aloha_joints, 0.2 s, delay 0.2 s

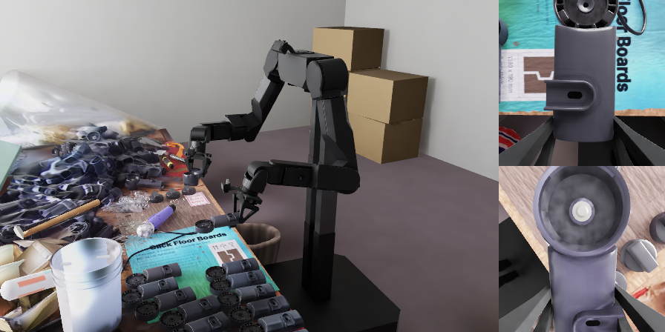R joints -18 24 24 -89 -34 36 77, 517 -152 107, 19 31 -93, 84 -54 -1, 56. L joints -4 -17 0 105 16 6 -77, 471 287 105, 41 1 -91, 3 -100 0, 53. Torso joints 20. Base. Camera 897 1608 796, -31 -89 -34, -94 33 0
[-0.063, -0.290, 0.001, 1.834, 0.276, 0.099, -1.339, 0.53, -0.310, 0.418, 0.418, -1.551, -0.588, 0.625, 1.338, 0.56, 0.020, 0.000, 0.000, 0.000]

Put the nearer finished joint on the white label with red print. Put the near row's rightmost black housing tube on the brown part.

[-0.042, -0.273, -0.062, 1.839, 0.242, 0.126, -1.341, 0.13, -0.395, 0.428, 0.562, -1.483, -0.620, 0.817, 1.268, 0.15, 0.020, 0.000, 0.000, 0.000]
